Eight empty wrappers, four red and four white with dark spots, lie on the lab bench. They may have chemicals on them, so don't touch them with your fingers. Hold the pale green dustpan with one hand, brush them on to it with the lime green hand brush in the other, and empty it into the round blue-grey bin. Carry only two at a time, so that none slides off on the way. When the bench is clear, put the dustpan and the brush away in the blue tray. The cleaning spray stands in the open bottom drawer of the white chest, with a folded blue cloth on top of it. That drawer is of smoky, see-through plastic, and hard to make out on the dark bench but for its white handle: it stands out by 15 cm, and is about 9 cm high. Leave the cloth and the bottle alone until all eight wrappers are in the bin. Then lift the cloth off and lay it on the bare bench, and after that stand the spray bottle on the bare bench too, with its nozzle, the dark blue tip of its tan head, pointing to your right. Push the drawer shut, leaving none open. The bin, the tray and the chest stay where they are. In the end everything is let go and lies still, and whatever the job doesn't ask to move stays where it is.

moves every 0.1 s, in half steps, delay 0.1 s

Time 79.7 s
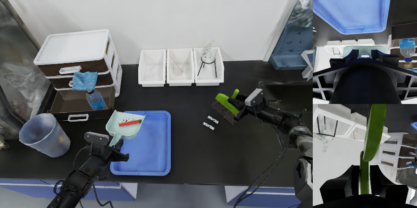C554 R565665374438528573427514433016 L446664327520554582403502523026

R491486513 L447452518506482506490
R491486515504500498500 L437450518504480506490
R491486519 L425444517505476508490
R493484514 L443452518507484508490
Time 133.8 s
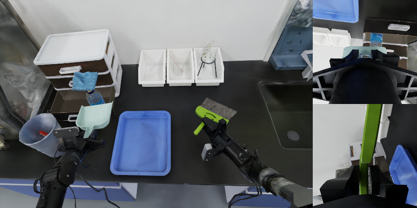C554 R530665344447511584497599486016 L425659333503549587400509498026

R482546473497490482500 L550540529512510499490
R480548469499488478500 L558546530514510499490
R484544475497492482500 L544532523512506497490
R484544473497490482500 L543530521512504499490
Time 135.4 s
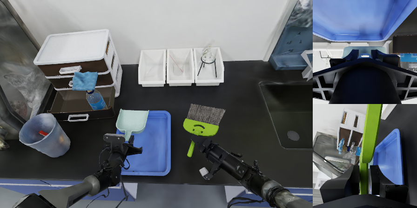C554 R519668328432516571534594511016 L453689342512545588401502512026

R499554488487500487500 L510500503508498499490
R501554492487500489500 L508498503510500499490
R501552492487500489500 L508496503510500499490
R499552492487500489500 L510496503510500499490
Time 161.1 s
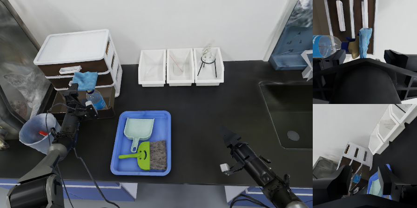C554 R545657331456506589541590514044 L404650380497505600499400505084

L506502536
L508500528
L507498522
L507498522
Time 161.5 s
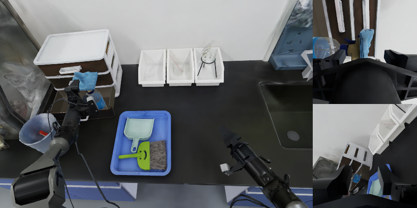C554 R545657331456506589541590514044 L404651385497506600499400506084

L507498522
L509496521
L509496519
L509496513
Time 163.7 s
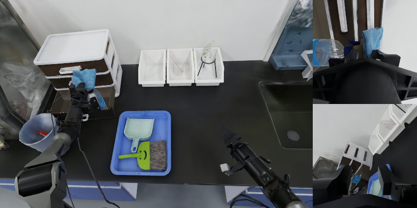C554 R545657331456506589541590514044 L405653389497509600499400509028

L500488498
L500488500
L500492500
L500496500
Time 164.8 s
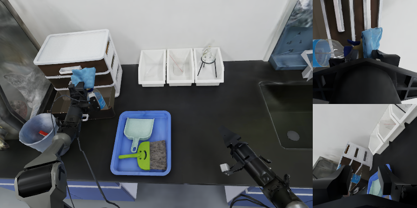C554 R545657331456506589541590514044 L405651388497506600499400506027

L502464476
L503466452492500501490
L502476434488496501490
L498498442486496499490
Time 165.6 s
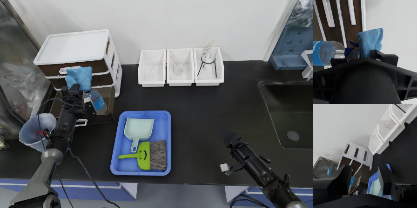C554 R545657331456506589541590514044 L410636370499505600503400505014

L484614439462490497488
L478636443458490497488
L478618465462490497489
L476622474462490495490
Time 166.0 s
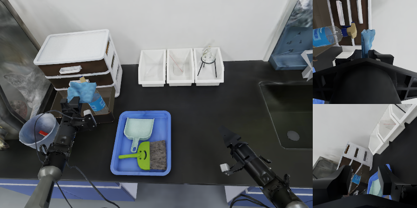C554 R545657331456506589541590514044 L410643359498513599504401513013

L472632474460490495490
L472650468456490495490
L474636474460492495490
L474636476460492495490
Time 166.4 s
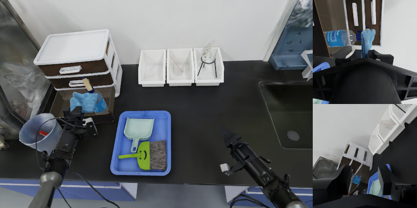C554 R545657331456506589541590514044 L409654355497523597503403523012

L472642476458492495490
L472654472455494493490
L474644476457494493490
L476646476457494493490
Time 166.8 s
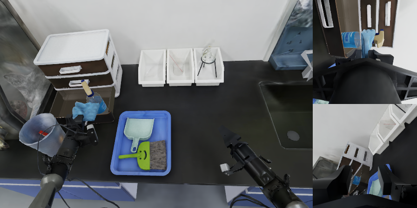C554 R545657331456506589541590514044 L408663352496531595502405531012

L476650476455494491490
L474660472453496491490
L478634473459496493490
L484628475466496494490
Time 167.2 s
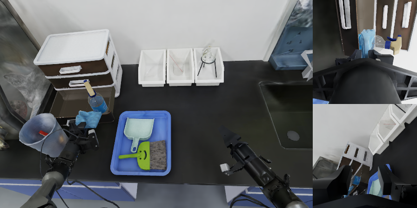C554 R545657331456506589541590514044 L405676350497542591500409542012

L486626477468496494490
L486626475468494494490
L486616473468494494490
L486608473472494494490
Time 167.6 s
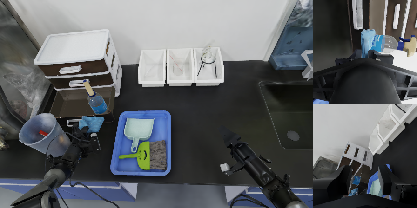C554 R545657331456506589541590514044 L405684350498545589499411545012

L488602473474494496490
L490598473474494496490
L492596470474494496490
L494600468472494494490
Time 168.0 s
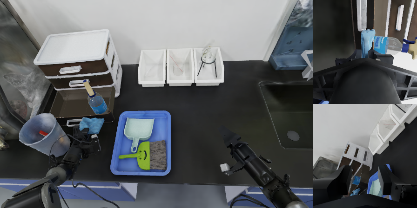C554 R545657331456506589541590514044 L404687351497543590500410543012

L496600466470496494490
L498604464467496492490
L498608462465496492490
L497608460465496492490
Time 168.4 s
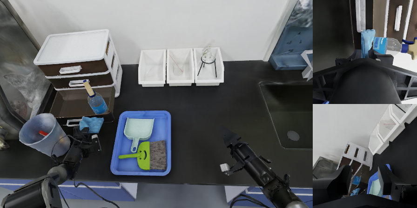C554 R545657331456506589541590514044 L404687352497541591500409541012

L499606458463494492490
L499606458461494491490
L499606456461494491490
L499606456461496491490
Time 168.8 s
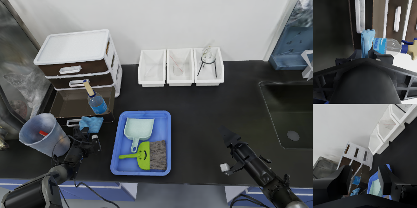C554 R545657331456506589541590514044 L403688352496540592501408540012

L499604456461496491490
L503600458463496490490
L503600458461496491490
L503600458461496491490
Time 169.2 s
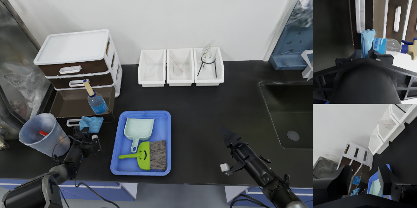C554 R545657331456506589541590514044 L403688353496540592501408540012

L502576466470496494490
L500552476476498498490
L501512488488500503490
L500476498499500508490
L505468486503500508490
L512460473507502508490
L521480451504500504490
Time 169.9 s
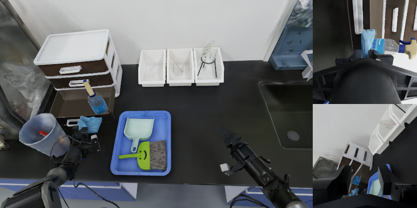C554 R545657331456506589541590514044 L403684351494539592503408539012

L526506434496500502490
L522542444486500497490
L514560465482502495490
L507556482484502495490
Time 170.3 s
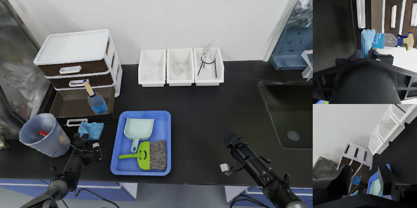C554 R545657331456506589541590514044 L407686341495541591502409541012

L503556492484502495490
L502554498484502495490
L500550500484502497490
L500544502486502497490
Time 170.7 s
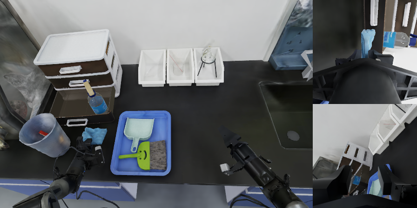C554 R545657331456506589541590514044 L408693340497548588499412548012

L498534502490502499490
L496528504492502499490
L496524506492502499490
L497524508492502501490
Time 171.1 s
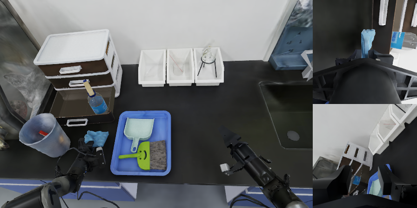C554 R545657331456506589541590514044 L409697339498552585498415552012

L497526508492502499490
L496526506492502499490
L496520504494502500490
L498514504
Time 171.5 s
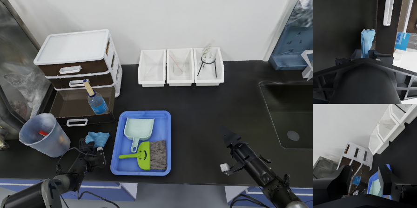C554 R545657331456506589541590514044 L408700340499554584497416554012

L498510504
L496508506
L496508504
L496508504
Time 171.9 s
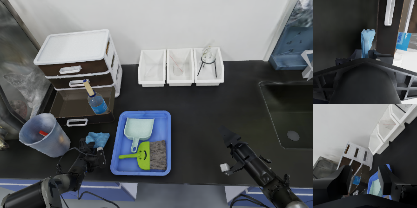C554 R545657331456506589541590514044 L408700340499555584497416555012

L498506504
L500504502
hold
hold
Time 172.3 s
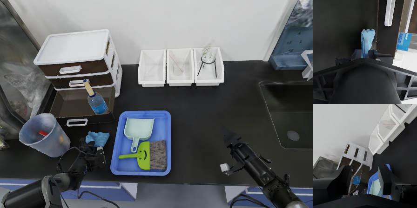C554 R545657331456506589541590514044 L408700340499555584498416555012

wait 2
L500502498498498500523
L500502498498498500523
L500508494498498500516
L499510490
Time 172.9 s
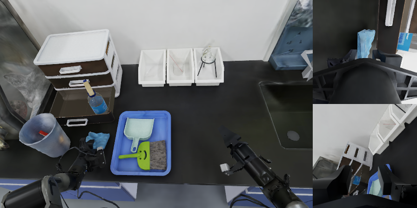C554 R545657331456506589541590514044 L408701340499555583498417555033

L501512478
L502514464
L501508448
L504502438
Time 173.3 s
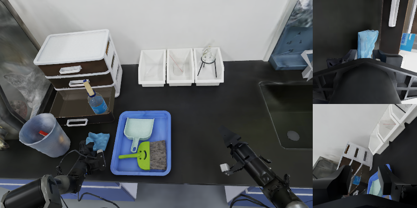C554 R545657331456506589541590514044 L407703335498556583497417556034

L510482441502504498500
L517462447504506496500
L514450465501498490500
L508452475495490484500
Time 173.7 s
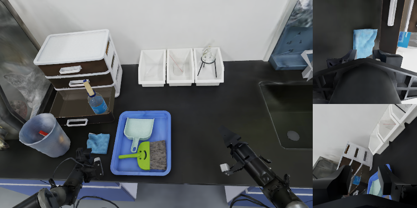C554 R545657331456506589541590514044 L408697328500554584498416554034

L502456496492480476500
L497454514494472470500
L500454528498466464500
L498456534497464460500
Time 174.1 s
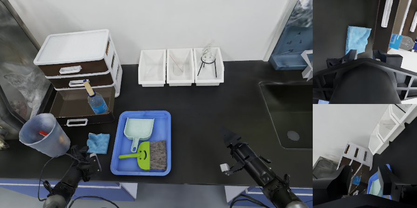C554 R545657331456506589541590514044 L409689329497556583481418554034

L498458536497462460500
L498460536498460462500
L498462534498458464500
L498462534500456464500
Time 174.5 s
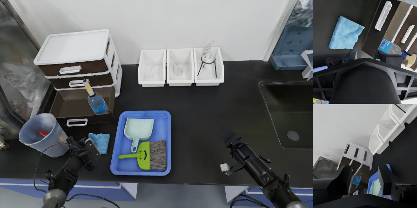C554 R545657331456506589541590514044 L410683335494557582458424550034

L498464536500456466500
L496468536500456468500
L496476536502454468500
L498482536502454468500
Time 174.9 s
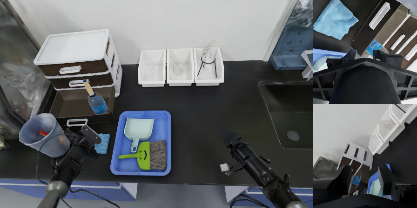C554 R545657331456506589541590514044 L411675343487557581432435534034

L498482536504454472500
L497480538506454476500
L493480539509452477500
L490480537511450479500
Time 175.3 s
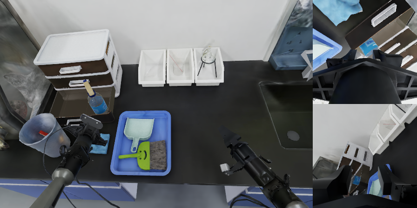C554 R545657331456506589541590514044 L415673350482557580416448518034

L488480535513450483500
L488480535513452485500
L486478535515450487500
L486476535517450489500
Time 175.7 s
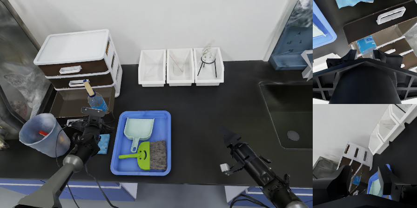C554 R545657331456506589541590514044 L418673357475557578407464496034

L486474533519450491500
L484472531519450491500
L484470529522450493500
L484470527522450493500
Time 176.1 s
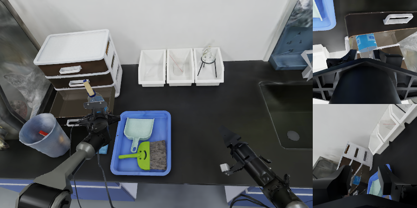C554 R545657331456506589541590514044 L422673366464556575407481470034

L477470512516462501500
L476468508516464503500
L476466508516464503500
L477464510516464503500
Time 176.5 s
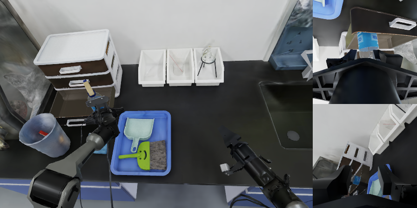C554 R545657331456506589541590514044 L424674370458555572411490456034

L474462500513472509500
L472462496511474511500
L474460498513474511500
L474460500513472509500
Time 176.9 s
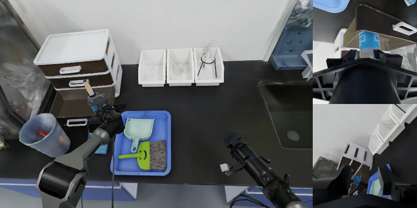C554 R545657331456506589541590514044 L425675373454555570416498446034

L474460498513474509500
L474458494513476511500
L474456494511476513500
L471456490509480515500
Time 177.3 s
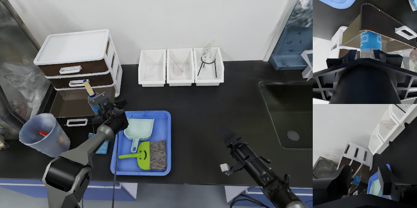C554 R545657331456506589541590514044 L426675375451555568421504439034

L469456486507484518500
L469456484505488520500
L469454484505488520500
L469452484505490520500
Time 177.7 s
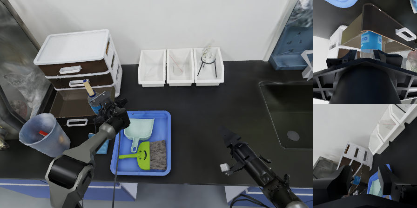C554 R545657331456506589541590514044 L427676376449555567423506437034

L469454484505490520500
L471458484505490518500
L475464486505492514500
L479474487503492510500
